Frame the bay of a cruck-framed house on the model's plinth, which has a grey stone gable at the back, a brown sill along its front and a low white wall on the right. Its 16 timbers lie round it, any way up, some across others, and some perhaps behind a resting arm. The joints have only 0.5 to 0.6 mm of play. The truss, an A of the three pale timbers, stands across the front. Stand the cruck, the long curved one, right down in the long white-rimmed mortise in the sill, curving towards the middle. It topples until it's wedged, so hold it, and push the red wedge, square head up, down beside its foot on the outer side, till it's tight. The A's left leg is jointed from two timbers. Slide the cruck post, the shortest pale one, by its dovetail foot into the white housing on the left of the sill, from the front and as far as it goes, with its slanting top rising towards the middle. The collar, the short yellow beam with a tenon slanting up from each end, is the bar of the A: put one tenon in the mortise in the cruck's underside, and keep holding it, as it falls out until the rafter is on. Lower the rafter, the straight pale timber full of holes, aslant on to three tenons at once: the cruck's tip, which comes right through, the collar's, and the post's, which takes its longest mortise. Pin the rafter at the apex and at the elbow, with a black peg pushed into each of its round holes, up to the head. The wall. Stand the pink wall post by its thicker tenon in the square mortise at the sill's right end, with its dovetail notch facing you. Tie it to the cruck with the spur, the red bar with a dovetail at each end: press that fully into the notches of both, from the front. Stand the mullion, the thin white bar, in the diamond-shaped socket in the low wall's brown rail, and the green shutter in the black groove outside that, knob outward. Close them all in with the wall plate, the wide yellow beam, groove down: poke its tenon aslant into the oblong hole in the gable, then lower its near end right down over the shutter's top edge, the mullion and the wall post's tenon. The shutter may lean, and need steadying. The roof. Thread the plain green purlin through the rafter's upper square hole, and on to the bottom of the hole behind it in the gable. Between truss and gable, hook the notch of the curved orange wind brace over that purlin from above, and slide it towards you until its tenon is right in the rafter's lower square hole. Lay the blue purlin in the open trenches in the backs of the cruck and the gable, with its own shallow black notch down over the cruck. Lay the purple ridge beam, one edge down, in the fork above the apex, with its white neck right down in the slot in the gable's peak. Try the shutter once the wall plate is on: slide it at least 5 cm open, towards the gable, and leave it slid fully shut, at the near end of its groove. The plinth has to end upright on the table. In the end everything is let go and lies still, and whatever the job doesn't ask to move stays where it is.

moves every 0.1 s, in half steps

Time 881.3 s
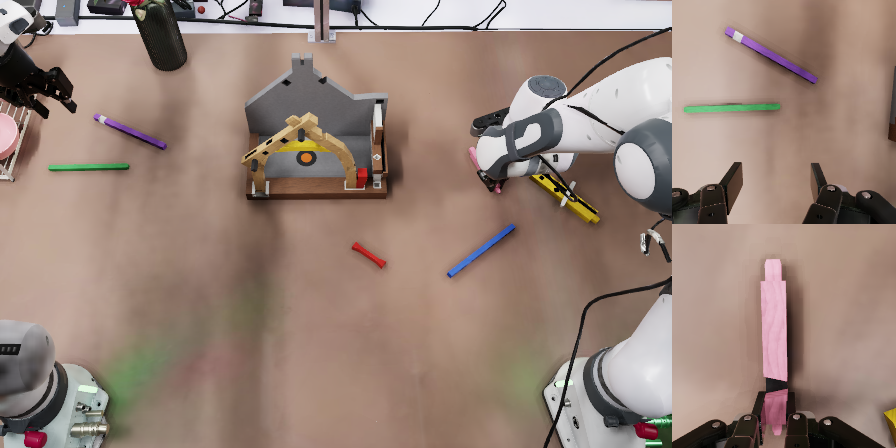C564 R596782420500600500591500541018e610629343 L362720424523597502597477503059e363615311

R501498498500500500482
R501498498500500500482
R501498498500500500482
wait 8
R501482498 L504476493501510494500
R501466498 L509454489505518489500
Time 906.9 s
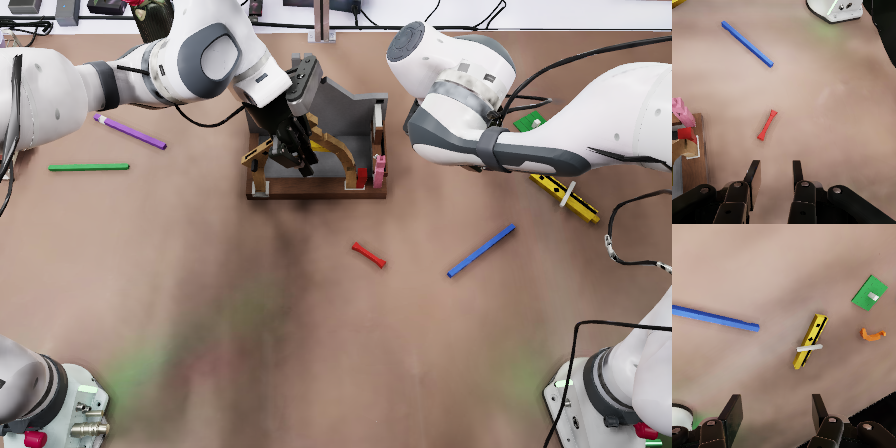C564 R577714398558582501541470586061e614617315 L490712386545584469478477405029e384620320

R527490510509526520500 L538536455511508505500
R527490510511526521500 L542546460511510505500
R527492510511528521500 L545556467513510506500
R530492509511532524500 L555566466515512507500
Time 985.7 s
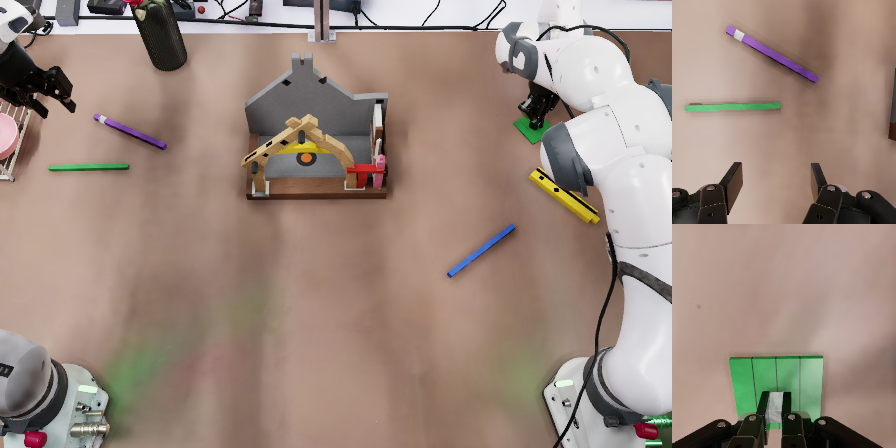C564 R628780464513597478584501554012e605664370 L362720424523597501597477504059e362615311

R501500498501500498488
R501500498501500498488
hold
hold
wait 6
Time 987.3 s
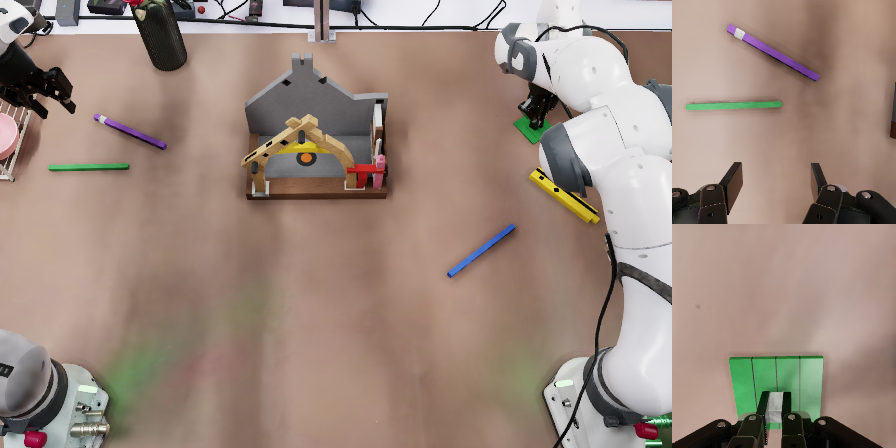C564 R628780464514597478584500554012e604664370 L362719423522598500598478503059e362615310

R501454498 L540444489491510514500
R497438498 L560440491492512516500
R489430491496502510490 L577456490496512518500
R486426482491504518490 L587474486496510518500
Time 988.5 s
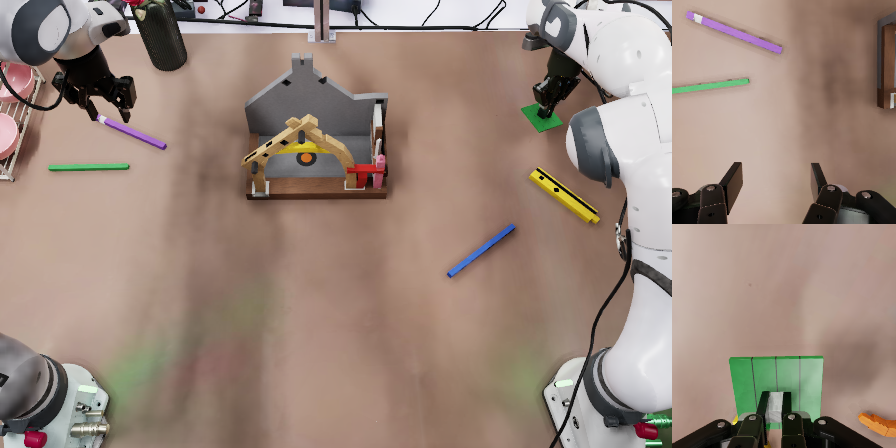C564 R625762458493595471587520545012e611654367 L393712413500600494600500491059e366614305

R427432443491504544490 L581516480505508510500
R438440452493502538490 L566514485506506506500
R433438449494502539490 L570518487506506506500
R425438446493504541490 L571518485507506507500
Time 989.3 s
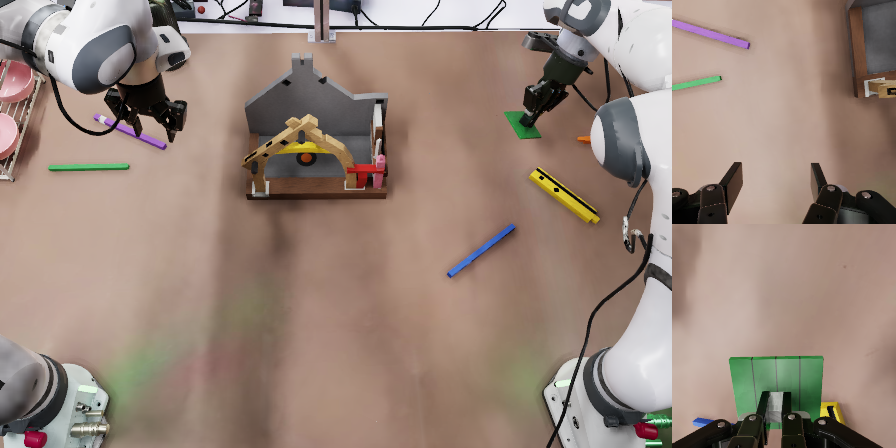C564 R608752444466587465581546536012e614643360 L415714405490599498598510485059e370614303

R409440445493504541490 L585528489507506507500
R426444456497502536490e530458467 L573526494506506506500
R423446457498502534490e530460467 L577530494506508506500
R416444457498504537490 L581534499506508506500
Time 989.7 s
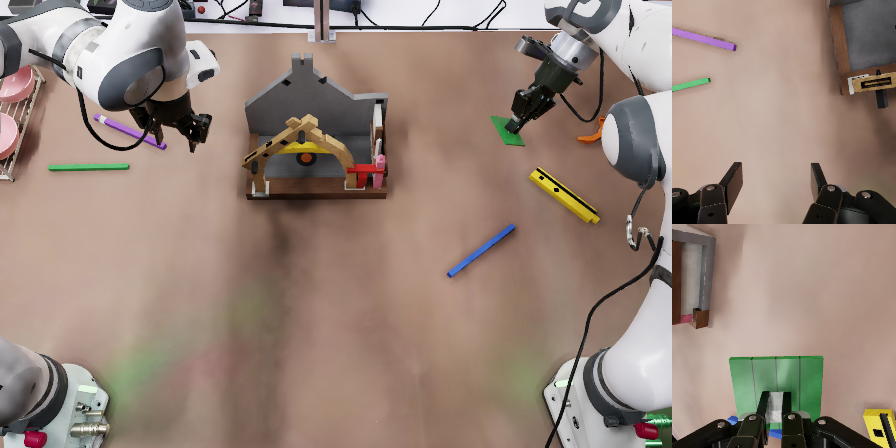C564 R598749437454581463576557532012e615639357 L425715401486599503597515483059e372614303

R407442456497506538490 L589538497506508506500
R424446467498506534490 L579534502504506505500
R421446467498504534490 L584534501504508505500
R416446468498506537490 L589532504507508504500
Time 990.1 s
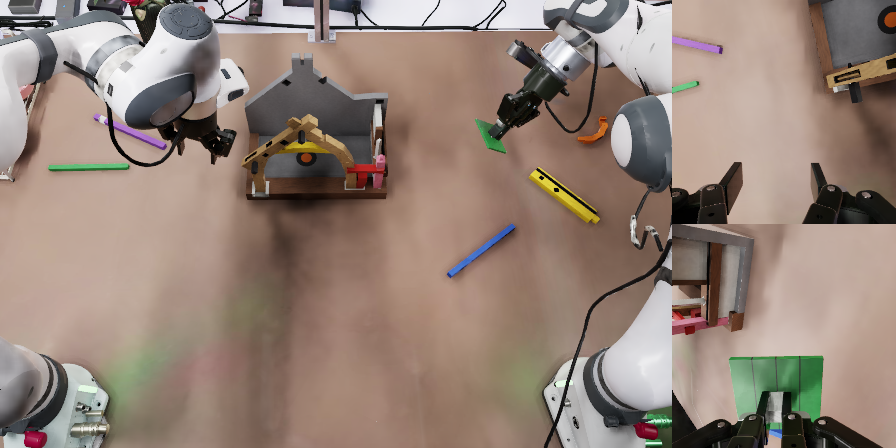C564 R587747432443573462569567527012e616637354 L435718397482598507596519480059e374615304

R405446466497506538490 L599532503507508504500
R423448473500504533490 L588530506505506503500
R421450476499504535490 L592532504504508505500
R414448479498506537490 L596534506506508506500
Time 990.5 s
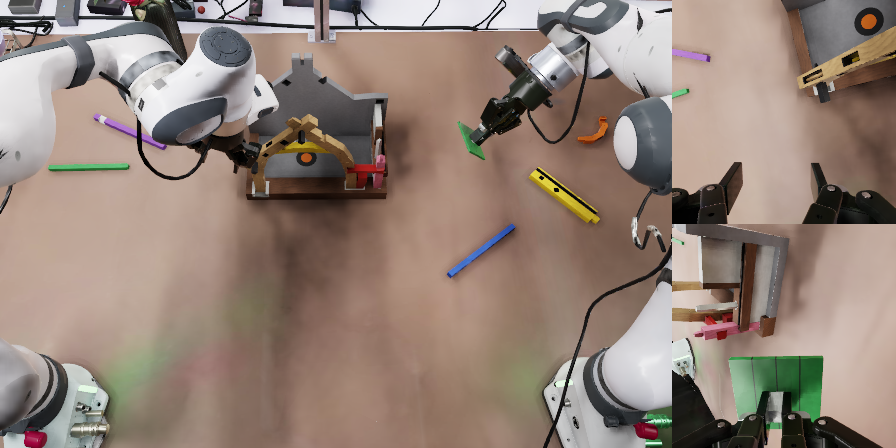C564 R575745427434565463562576521012e616635352 L445721394479597512595524478059e378616307

R404448480498506541490 L605536502506510506500
R421452483499504535490 L592534504502508504500
R422454489498504537490 L593536502503508502500
R419454497499506539490 L595538503504508505500
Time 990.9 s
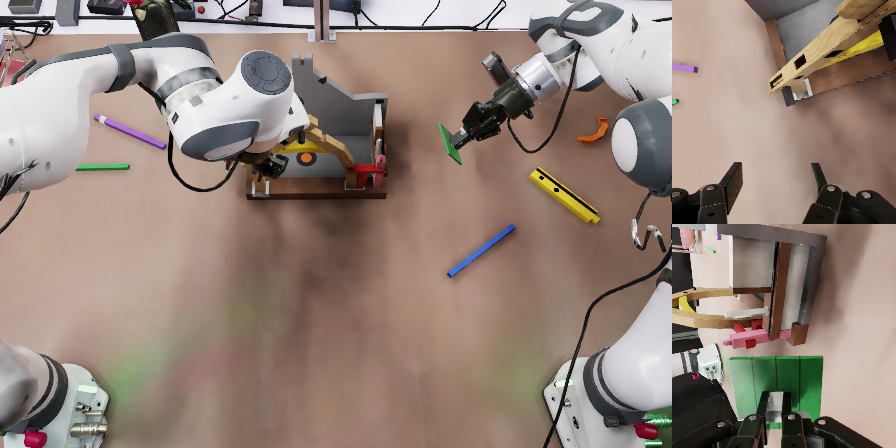C564 R563744424424554463552584516012e615636352 L457723392477595518593528475059e383617310

R413456500498506544490 L603538498507508507500
R431462504500504538490 L590536500504508505500
R434472511498504537490 L592538496504508505500
R434478518499506539490 L592540496506510506500
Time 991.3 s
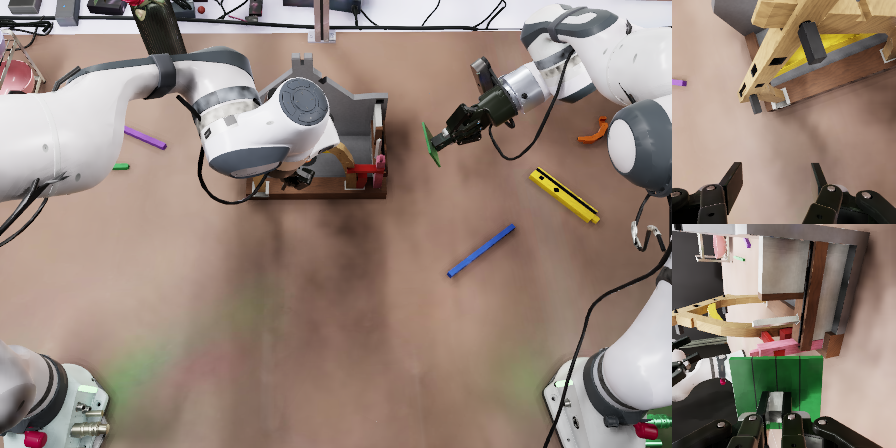C564 R552742422417542465541590511012e614637354 L468726389476594525591531472059e389619314

R427480523497508543490 L599540496507510507500
R443482523499506539490 L585538497505508508500
R448486526499504539490 L589540494505508508500
R448486534499506542490 L592544496507510507500
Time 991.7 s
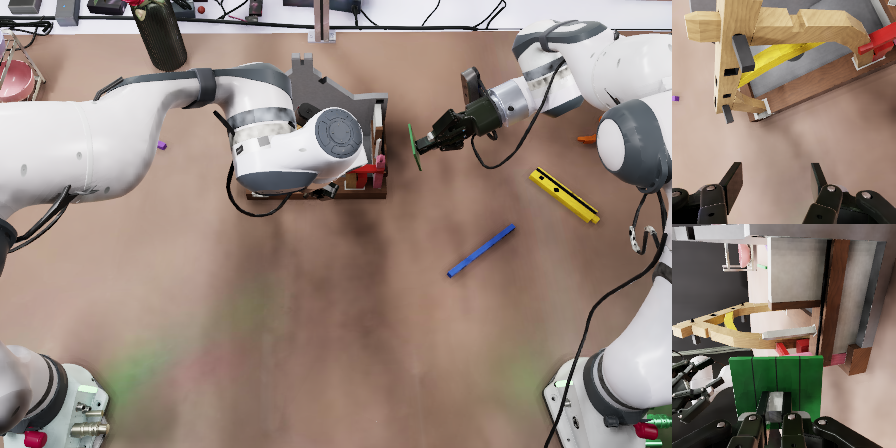C564 R544744421410530467529595506012e613641358 L480728387475591533588535469059e395623317

R444486540498508544490 L601546497512512507500
R454484540500506538490 L585544497507510507500
R459488538501504536490e520556548 L588548496510512506500
R464486539503504537490e521558546 L592550501513514506500
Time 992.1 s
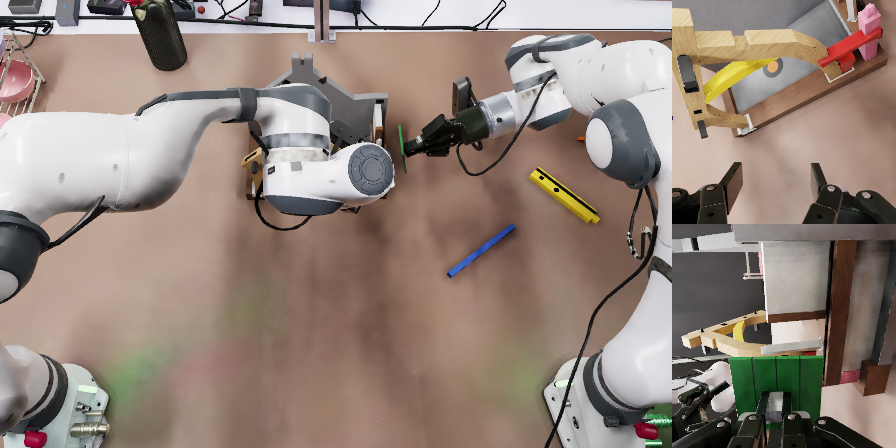C564 R538748422406518470518598501012e613647363 L491731385476587543585540466059e402627319

R464486541502506539490 L598552502517516506500
R474480541505506534490 L579548502510512506500
R477484537504504531490 L579554505516516505500
R478482536506504528490 L576556515518518504500
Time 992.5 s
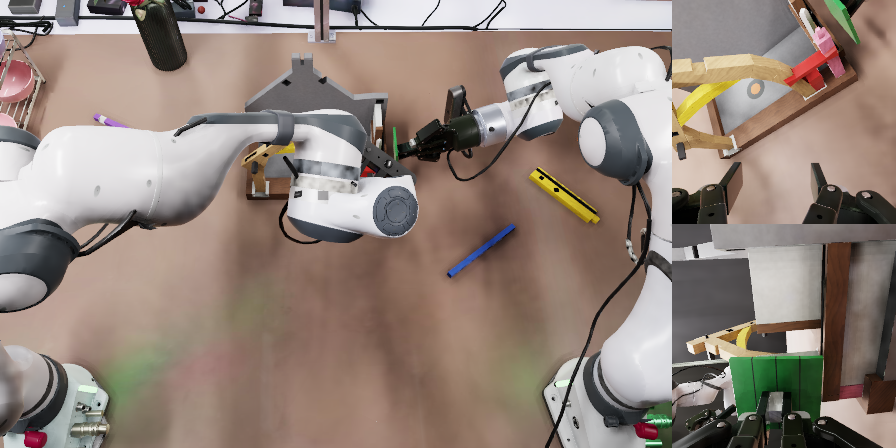C564 R535751423405509471510600498012e614653367 L502735384479582554581545463059e409631320

R478478536506504528490 L569554518518518504500
R479480534507504523490 L565558520519522500500
R481480533508502521490 L558558525517522499500
R483478534507502519490 L550558526515522498500
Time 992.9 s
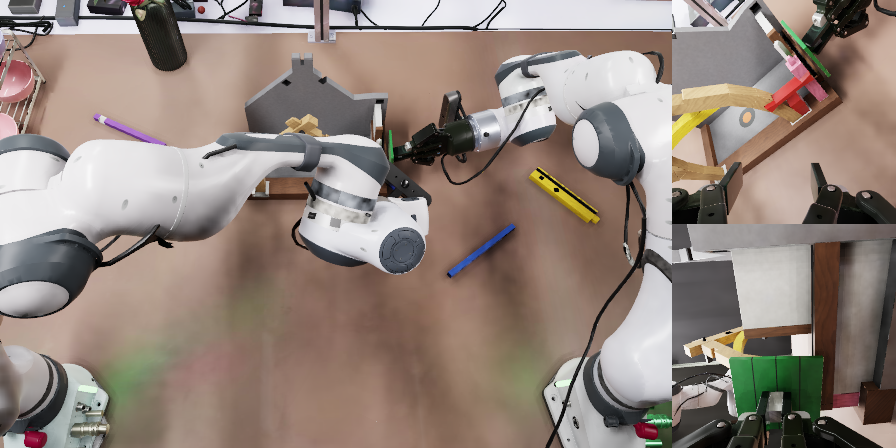C564 R532754423404506472507600497012e613657369 L510738386486574566577550460059e414635319

R486472534508502517490 L533552523510516499500
R489468536508502517490 L522552521508514498500
R490464534508502517490 L513548520508514498500
R491462532508504517490 L509548520508514498500
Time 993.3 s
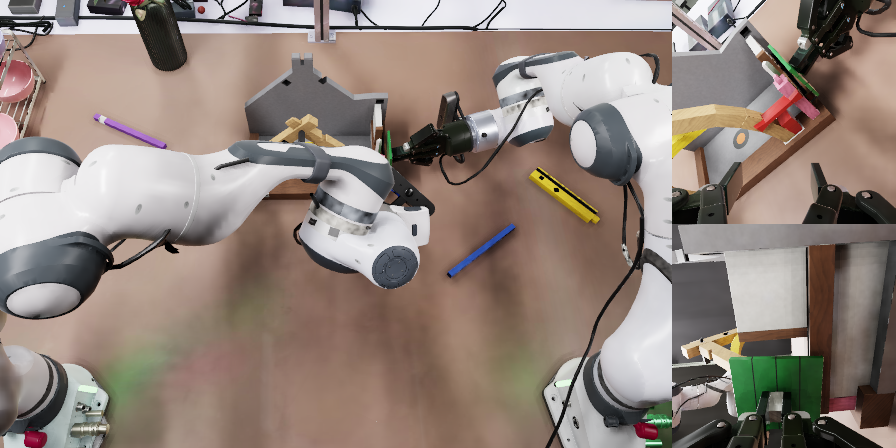C564 R532755423404505472506600497012e613658369 L514740388493569572575552458059e416636320

R491464532508504517490 L505550518507514500500
R493464531508502517490 L504550517506512499500
R495470527507502516490 L504550517506512499500
R494478520504502512490 L501546513503510499500
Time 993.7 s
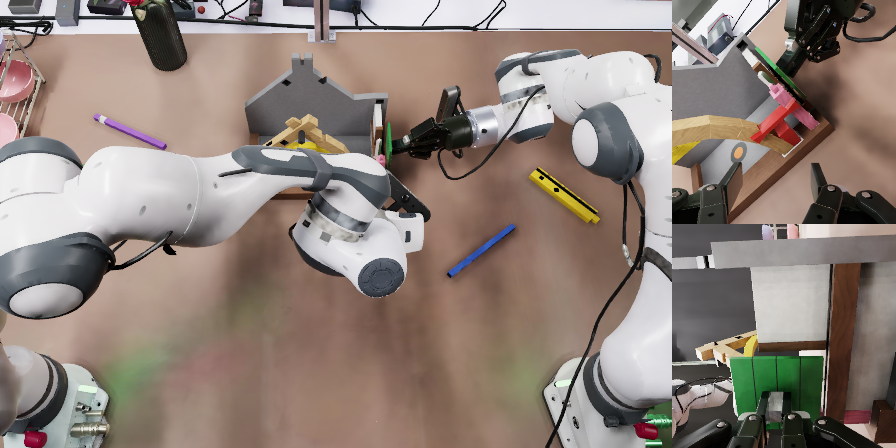C564 R531751427404500473500600500012e614659370 L515742391499564576573553457059e416636320

R496490510503500507490 L502542508499506502500
L500538504
R499502497 L502534504
R500502496 L502534504
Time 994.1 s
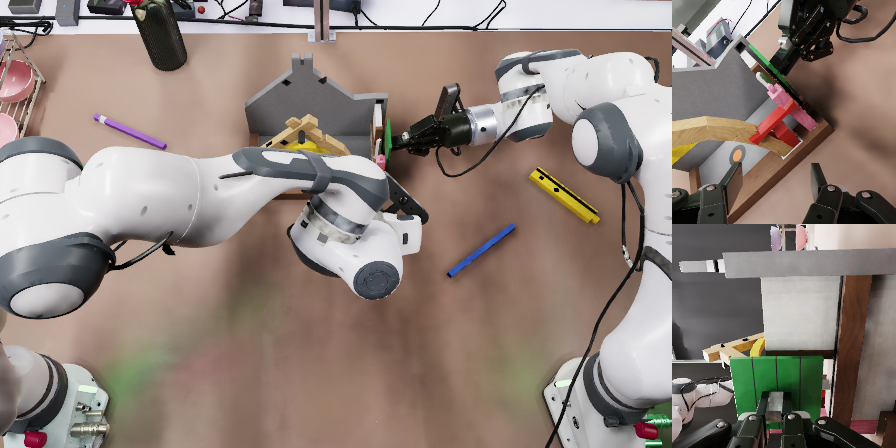C564 R531750428404498473498600501012e615660371 L515743391500564577572553456059e416636320

L501534506
L501532506
L501524506
L503514502
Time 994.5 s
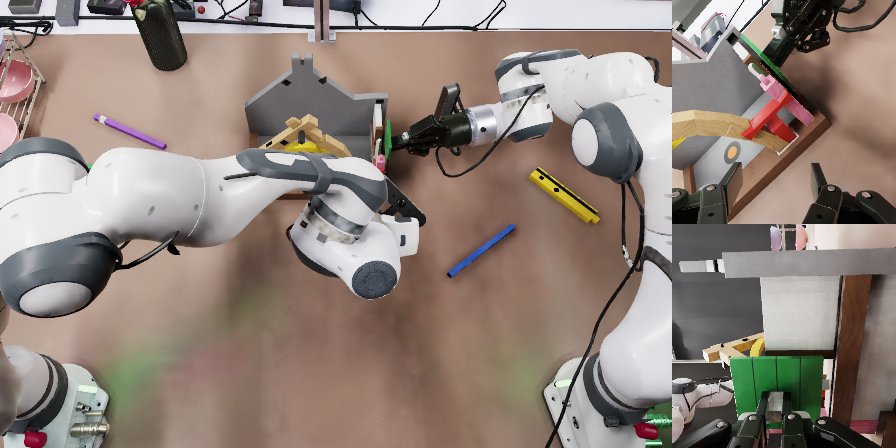C564 R531750428404498473498600501012e615660371 L514748391500565576572553455059e417638320

L506502501
L509494501
L508492503
L505494503
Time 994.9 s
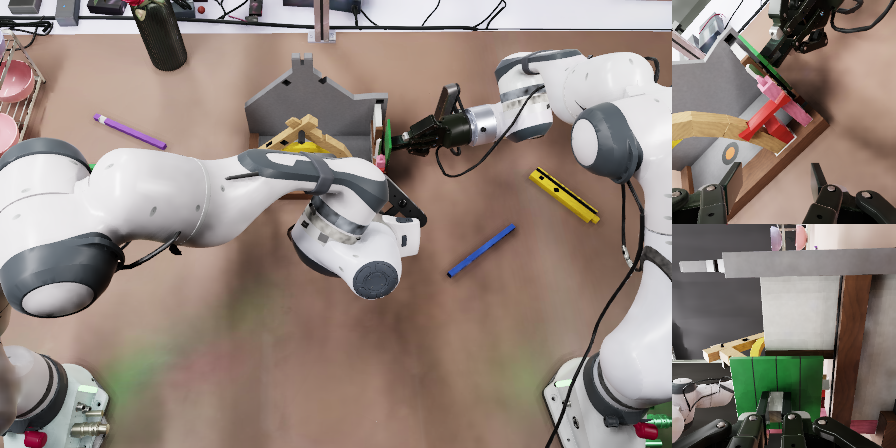C564 R531750428404498473498600501012e615660371 L515747391500565576572553455059e417638321

hold
hold
hold
hold
hold
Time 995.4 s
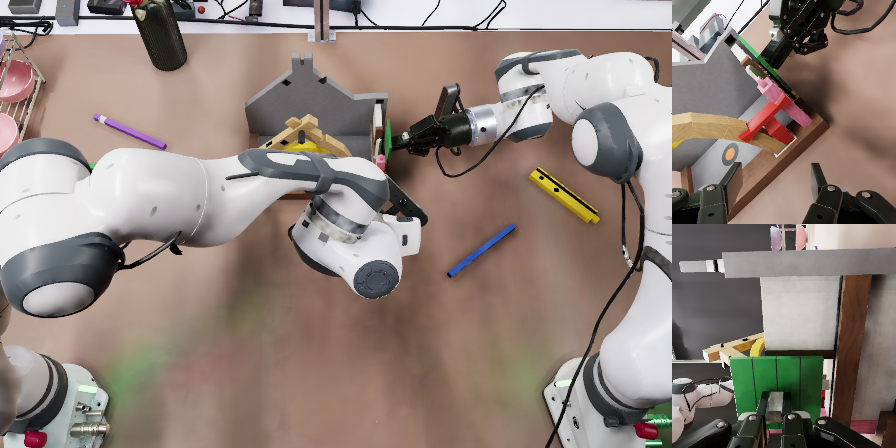C564 R531750428404498473498600501012e615660371 L515747391500565576572553455059e417638321

hold
hold
hold
hold
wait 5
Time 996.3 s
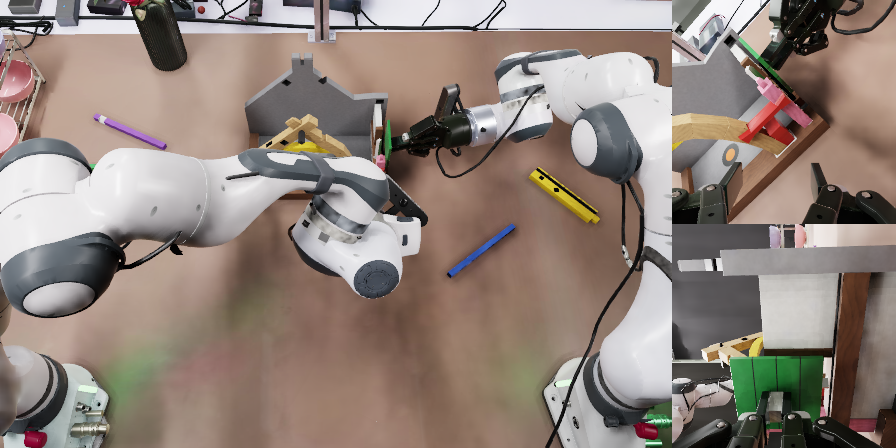C564 R531750427404499473498600501012e614660371 L515747392500565576572553454059e417638321

hold
hold
R498504499
R496508500
R493510500
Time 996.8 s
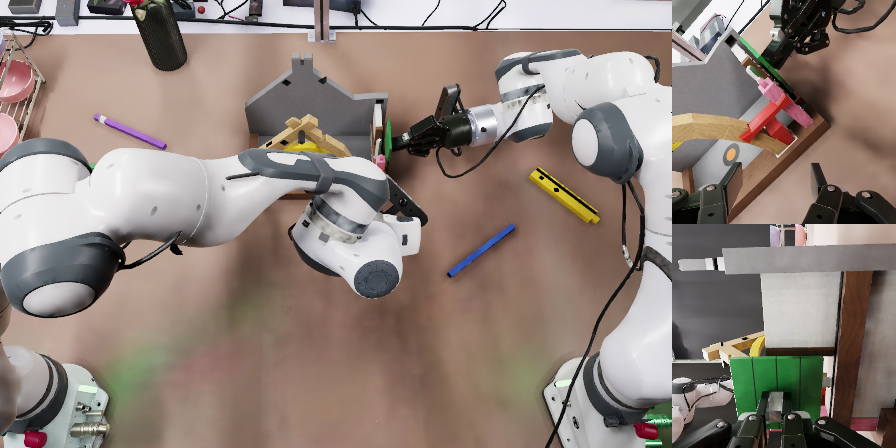C564 R531750427404499473498600501012e614660370 L515747392500565576572553455059e417638321

R493512500
R492516502
R491518504
R492518505
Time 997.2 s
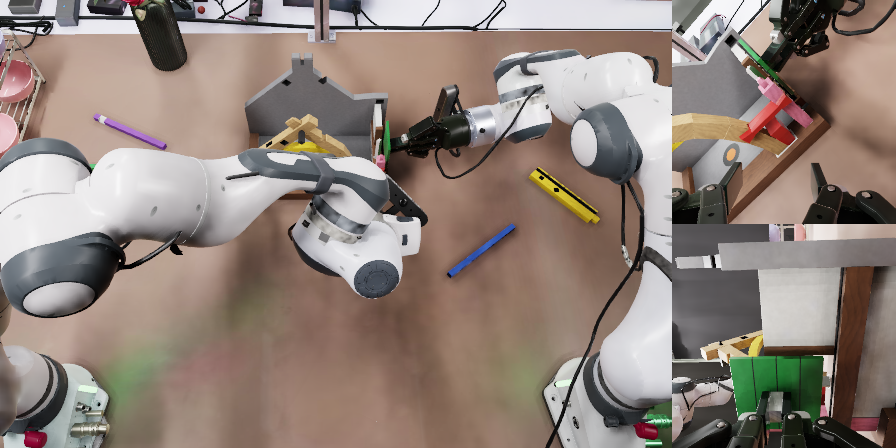C564 R530750426404499472498600501012e614660370 L515747392500565576572553455059e417638321

R494516506
R494516506
R496516507
R496514507
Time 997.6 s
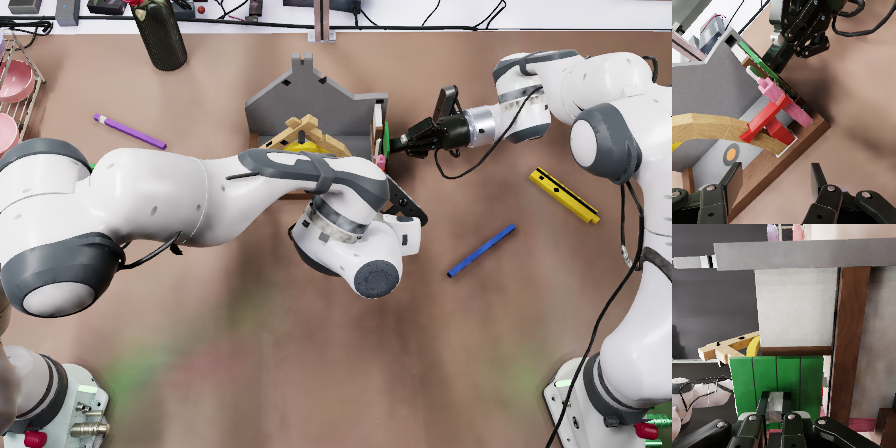C564 R530751426404499473499600501012e614660370 L515747392500565576572553455059e417638321

R497512505
R496508507
R496504507
R495500508
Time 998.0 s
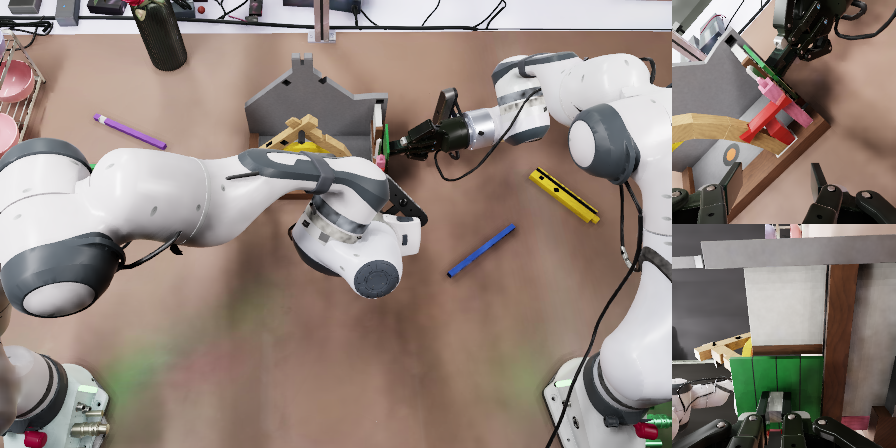C564 R530753426404500473499600500012e614661371 L515747392500565576572553455059e417638321

R495498508
R496496507
R500498504
hold
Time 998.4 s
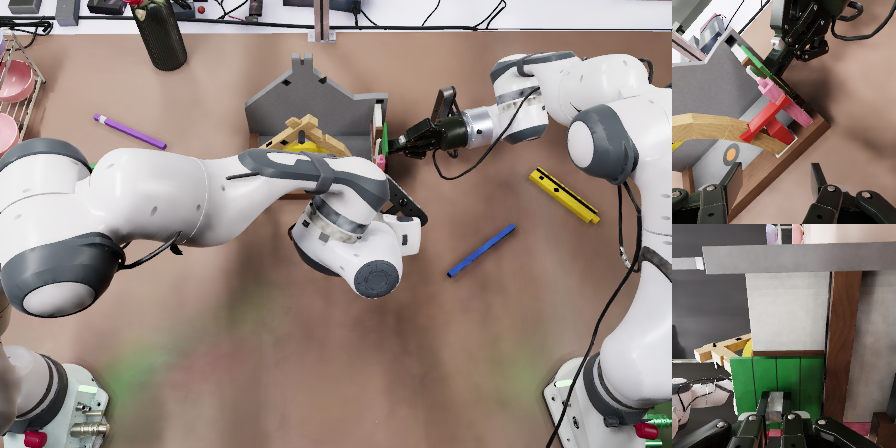C564 R529753427404499472499600501012e613661371 L515747392500565576572553455059e417638321

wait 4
R502498501500500500490
R502500501
R502502501
R502506501
R502510501
R502514501
R502518501
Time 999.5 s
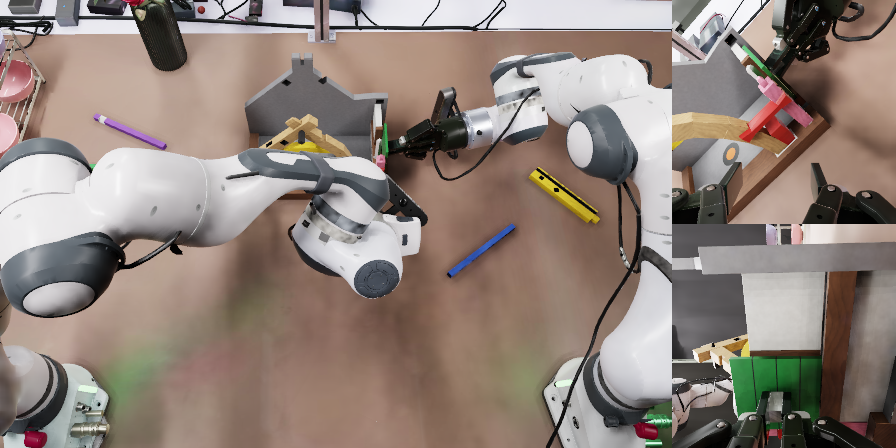C564 R529754427404499472499600501012e613662371 L515747392500565576572553455059e417638321

R502520501499498502490
R502516501
R501510503
R502504501
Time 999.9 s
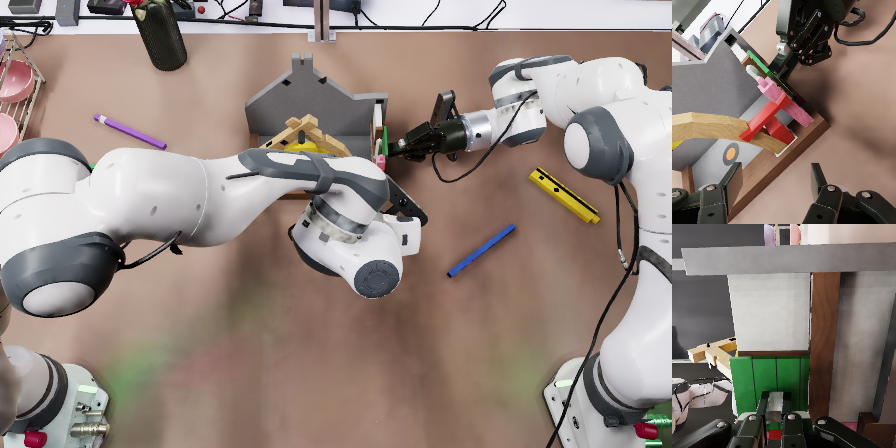C564 R529756427404499472499600501012e613664372 L515747391500565576572553455059e417638321

hold
hold
hold
hold
R501500498500500500514
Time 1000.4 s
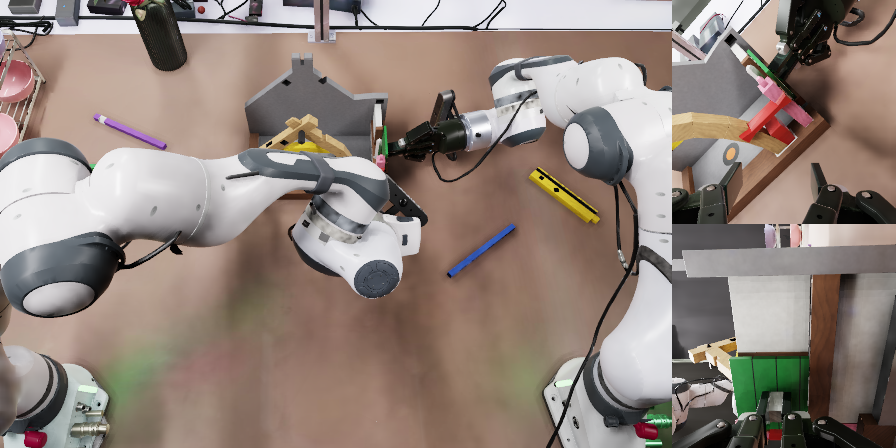C564 R529756427404499472498600501012e613664372 L515747391500565576572553455059e417638321

R501500498500500500512
R501500498500500500512
hold
hold
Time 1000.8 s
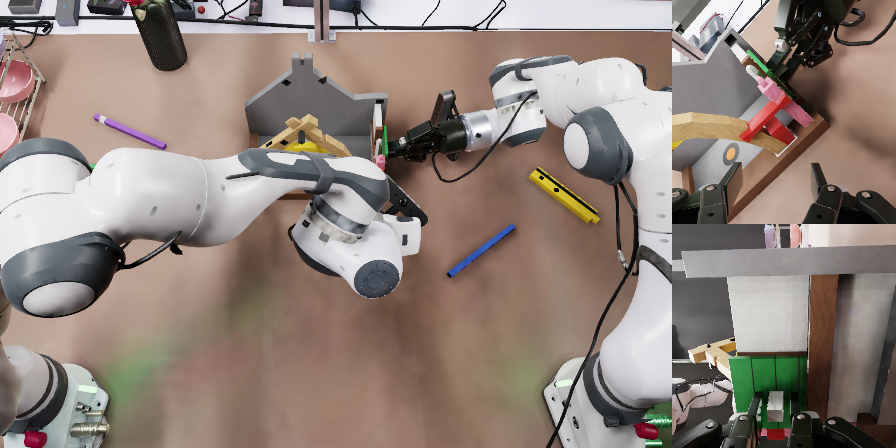C564 R529756427404498472498600501024e614664373 L515747391500565576572553455059e417638321

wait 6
R509498501
R518498504
R531500507
R540500508
R537502505
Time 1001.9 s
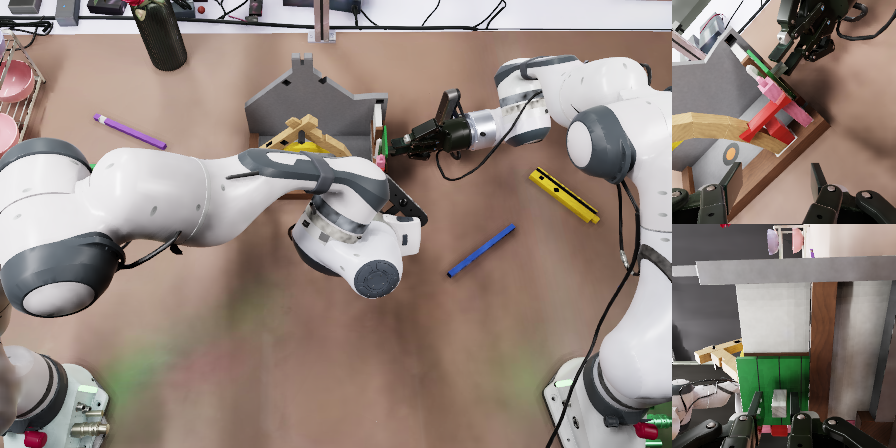C564 R533755429403497474497600501024e615665373 L515747391500565576572553455059e417638321

R534504502
R529506499
R525506497501494498500
R523506498502494497500
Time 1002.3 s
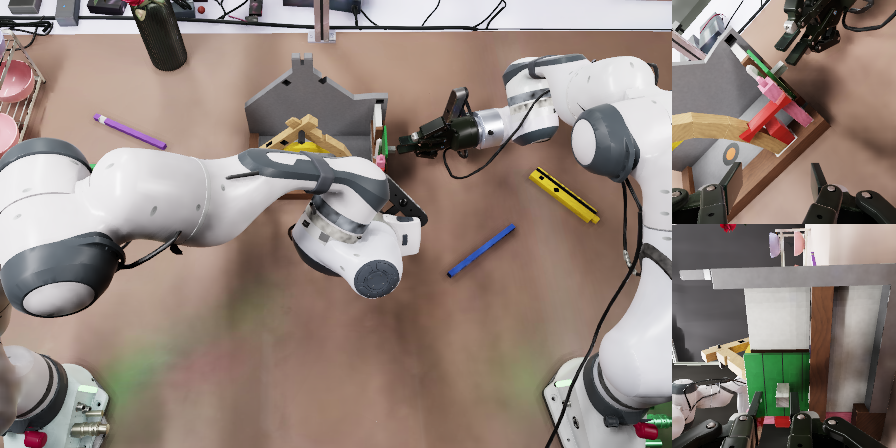C564 R536755430403497474497600501024e617665373 L515747391500565576572553455059e417638321

R523508498500494496500
R524508499500494496500
R520508498499494497500
R515508498499494497500
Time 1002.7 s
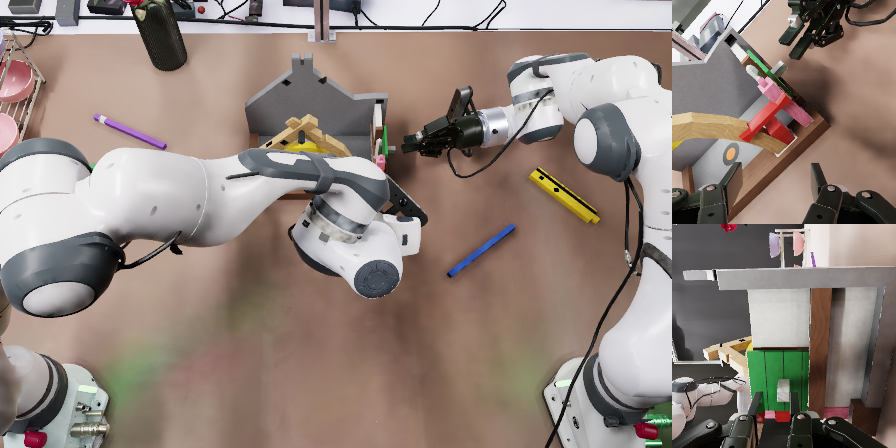C564 R539755431403497474497600501024e618665373 L515747391500565576572553455059e417638321

R509508496499494497500
R506510494499494497500
R504508493499494497500
R504508493500494496500
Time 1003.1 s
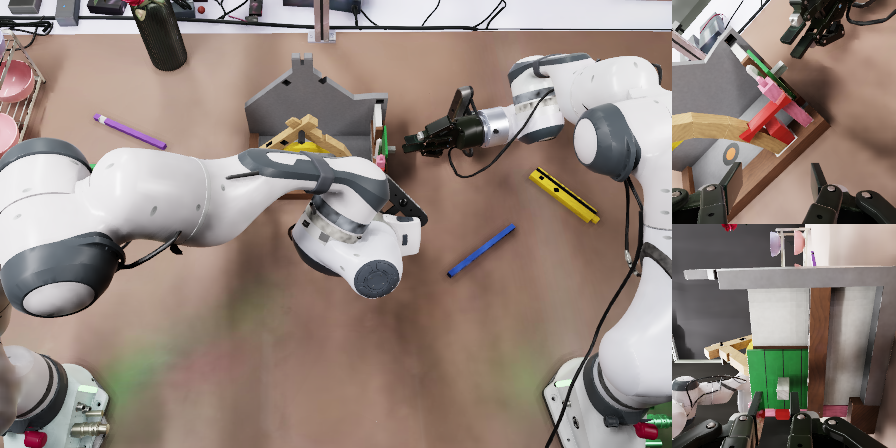C564 R539755431404497473497600501024e618665374 L515747391500565576572553455059e417638321

R505508496
R504506498
hold
hold
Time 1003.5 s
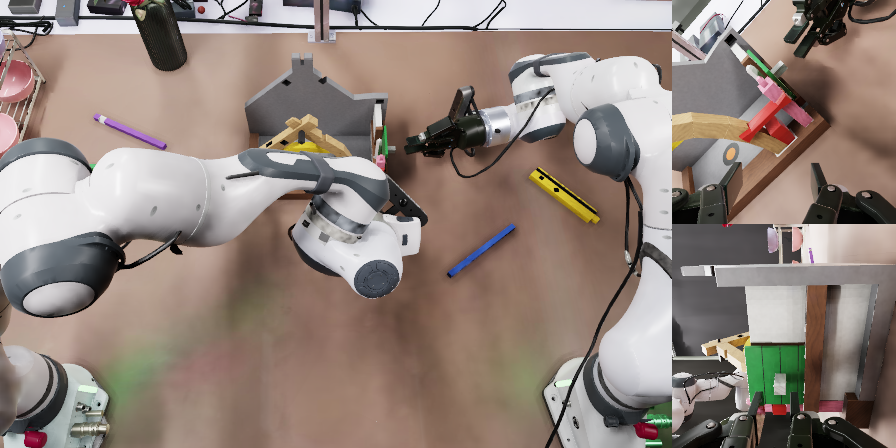C564 R541756431404498472498600502024e618665374 L515747391500565576572553455059e417638321

R495502497
R494500499
hold
hold
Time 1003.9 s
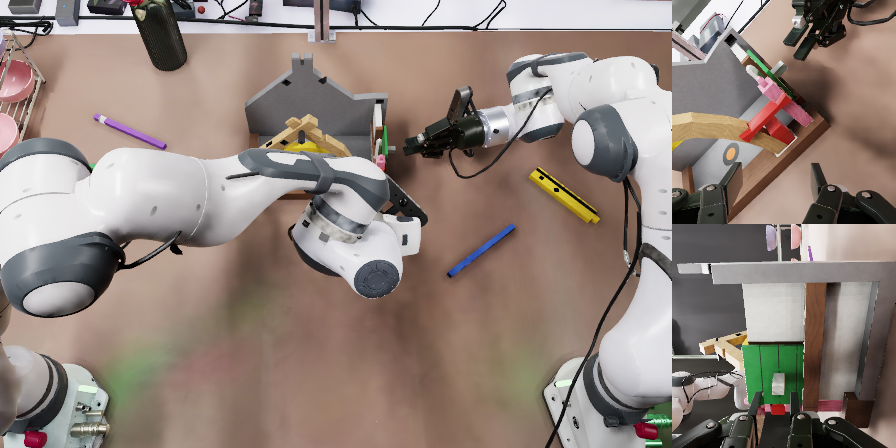C564 R540756430404499471498600502024e618666374 L515747391500565576572553455059e417638321

hold
hold
hold
hold
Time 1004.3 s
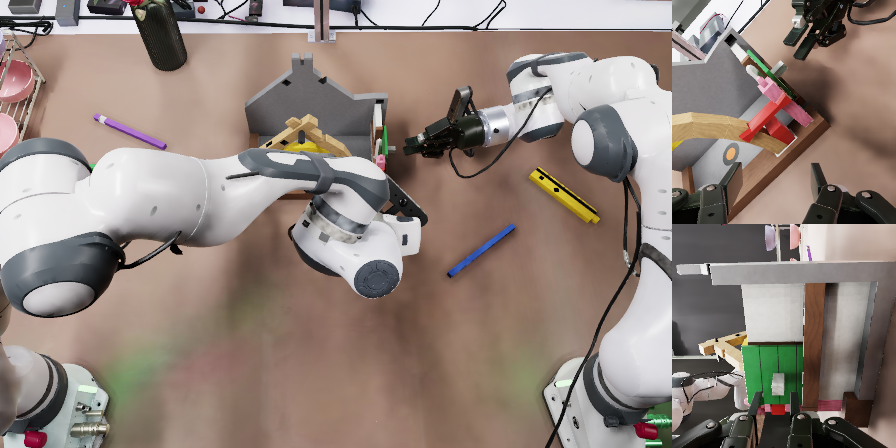C564 R540756430404499471499600501024e618665374 L515747391500565576572553455059e417638321

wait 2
R522496502504498490500 L493474500
R543494503508494479500 L485450502
R567486495513488468500 L462432507
R580470486517486461500 L439422511499496502500
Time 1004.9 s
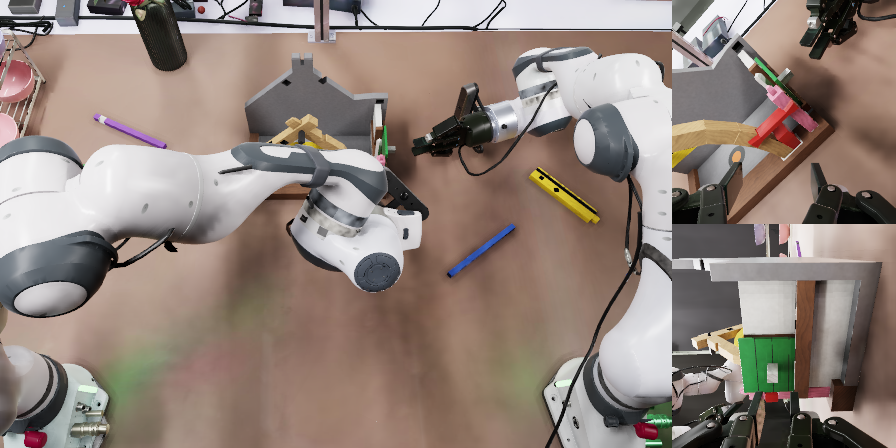C564 R547757430406507467506600504024e618663373 L514742393500565576572553455059e415636320

R566466482515488465500 L432436507
R562460468515490465500 L414450505495488508500
R562462454515492465500 L404460503491482511500
R569464442515492465500 L395464505487478513500
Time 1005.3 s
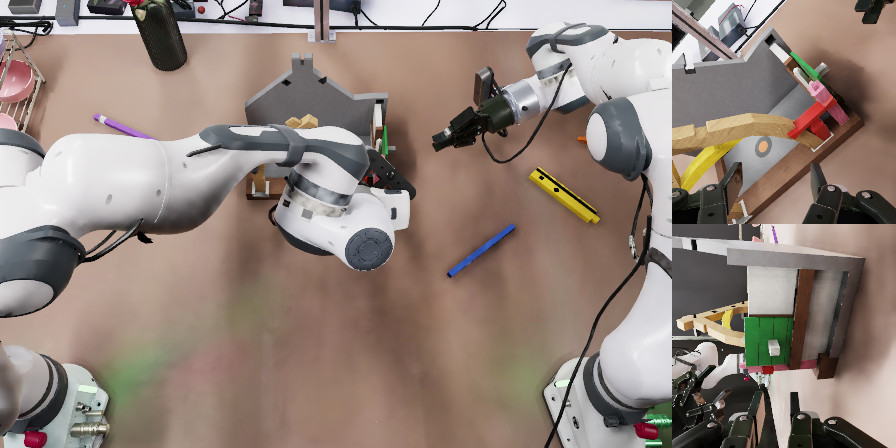C564 R557752429411526462522597513024e618654368 L504733395492568573573554458059e409630318

R551470449512496474500 L422476503491484511500
R555466447510496476529 L427478504490486508500
R562468442512494474529 L428482502490486508500
R574468438512492470529 L421482502489484507500
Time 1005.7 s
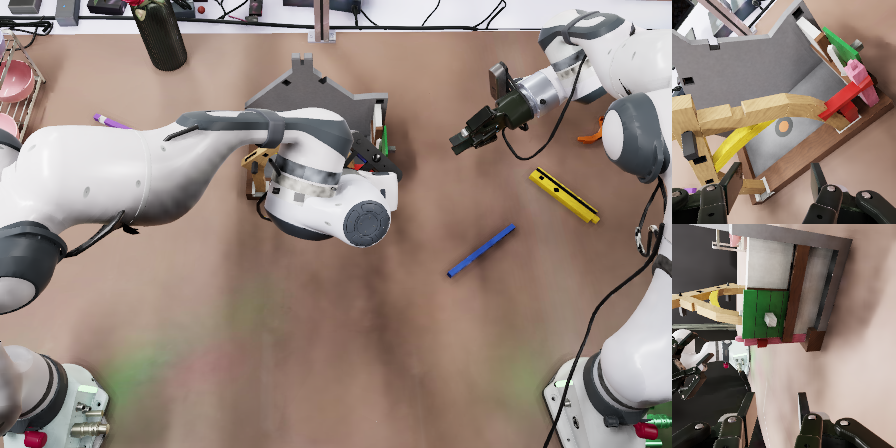C564 R566748424417539460534592519044e619644361 L495730397483572568574555461059e405628318

R559468447510494476516 L432484502491486506500
R562464447512494477500 L431482504490486505500
R566466444513494475500 L430482503490486505500
R576468439514492471500 L422480503487484506500
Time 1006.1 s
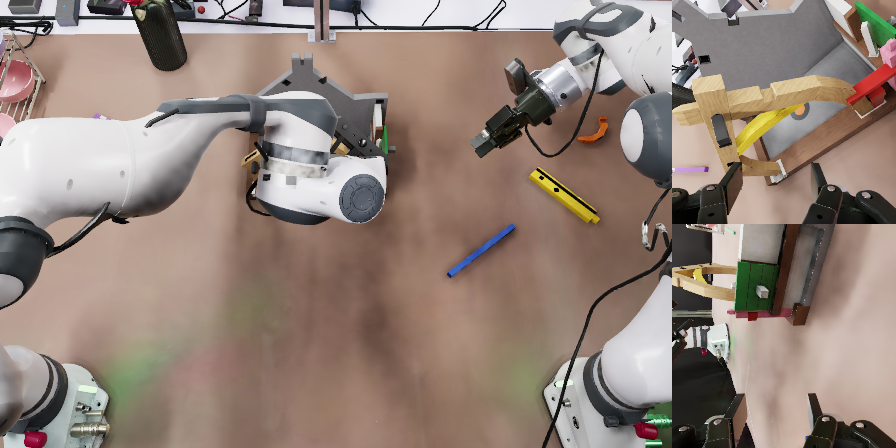C564 R577744420425551458544586526054e620636354 L486728399475575561575555463059e402626317

R560472446512494477500 L434482503491488504500
R562470447512494477500 L427480506491486504500
R569474447513494475500 L420480507488484504500
R579476446514492474500 L409480506485482505500
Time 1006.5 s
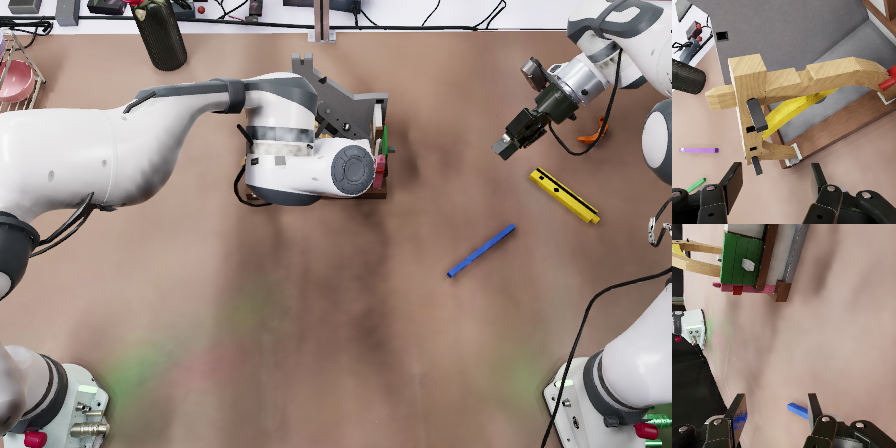C564 R588741415434562458553579532054e622630347 L477726400469579554577554465059e398624317

R563478452511494479500 L423482506489486503500
R565480453512494477500 L416482509488484500500
R571486455513492475500 L409482509486482500500
R581490454515490472500 L398480512482480498500
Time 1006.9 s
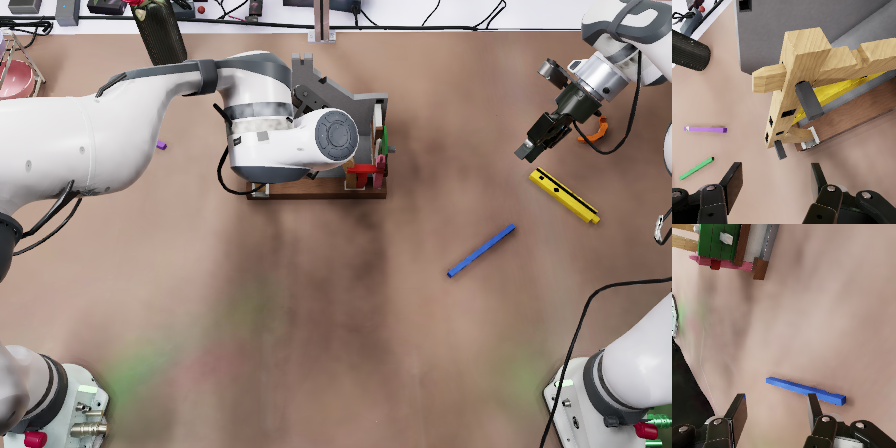C564 R600739411444572458561570538054e624625340 L467724402465583544579552467059e394622317

R561490460513492480500 L415480511487484499500
R561494463514492478500 L413480511488484497500
R566500466515490476500 L408480508486484496500
R575506467516488470500 L398482509483482497500
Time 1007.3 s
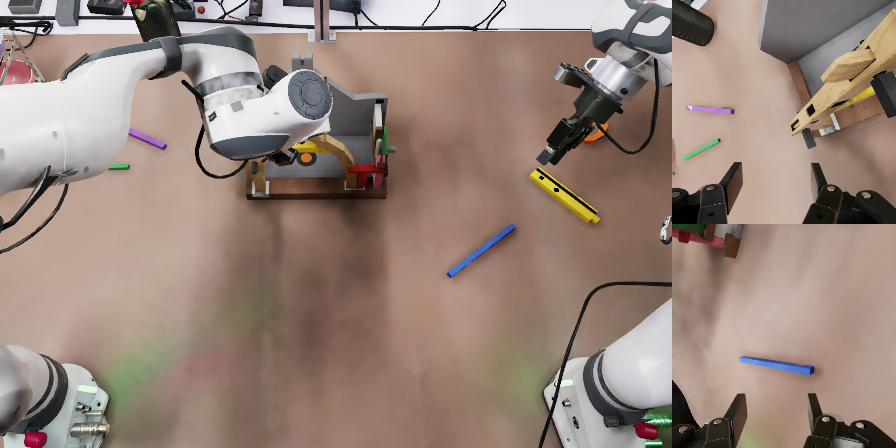C564 R612739409456580460567559545054e626622334 L456721404463587533582547469059e390620316

R554504470513490480500 L418484507488486497500
R549510474513490480500 L414484510489486495500
R553516479515490476500 L411484506486484491500
R563526483515488472500 L400484508484482492500
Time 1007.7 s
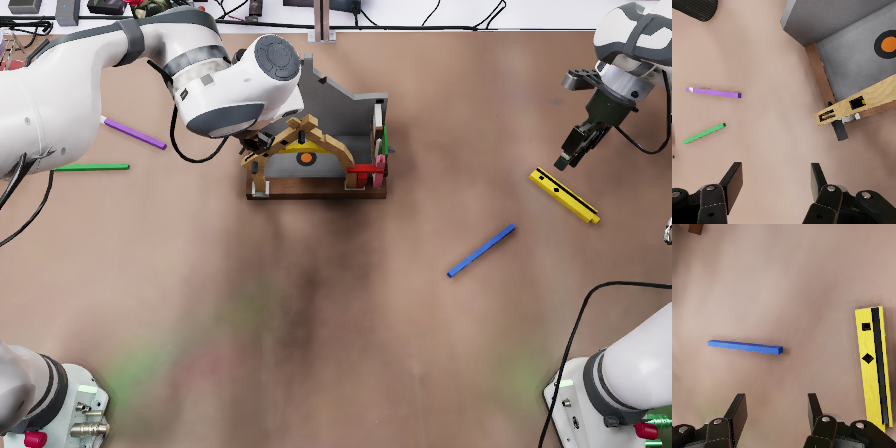C564 R622741408469587463572548551054e627620331 L445719407463590523586542471059e385619315

R544518483513490480500 L416486506488486493500
R538524484513490480500 L413484507489486491500
R541530488515488476500 L411486506489484488500
R548538492515486472500 L401486507487484487500
